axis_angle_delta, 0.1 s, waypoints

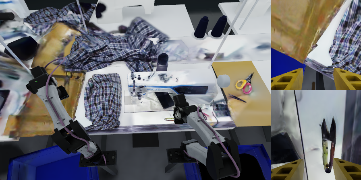R 217 -229 72, 35 -8 -93, -93 1 -36, 37. L 258 421 260, 28 17 -95, 51 -86 0, 40. Camera -174 21 976, 55 0 -84, -3 -100 -2

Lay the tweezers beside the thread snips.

right position: -1.2 -5.3 1.9; rotation: -0.03 0.83 0.55 3.0; gripper: 3.7
left position: 0.0 0.0 0.1; rotation: -0.28 0.50 0.82 0.6; gripper: 3.9
